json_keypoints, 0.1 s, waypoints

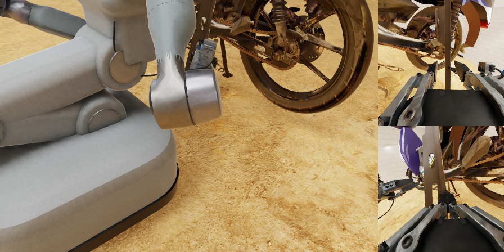R 306 -12 355, 71 70 -5, 68 -70 -24, 2. L 270 69 396, 82 -58 1, -53 -74 42, 41. Camera -392 -784 767, 51 63 -59, 78 -63 0
{"right": {"points": [221.3, -96.2, 361.8, 298.9, -4.1, 357.9, 313.5, -19.2, 352.8]}, "left": {"points": [171.7, 137.8, 395.0, 253.8, 46.3, 409.2, 285.8, 91.1, 383.5]}}

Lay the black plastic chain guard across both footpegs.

{"right": {"points": [220.9, -96.2, 361.2, 299.0, -4.7, 357.0, 312.6, -18.6, 352.3]}, "left": {"points": [172.6, 135.9, 397.1, 254.7, 44.5, 411.7, 286.3, 88.4, 386.6]}}
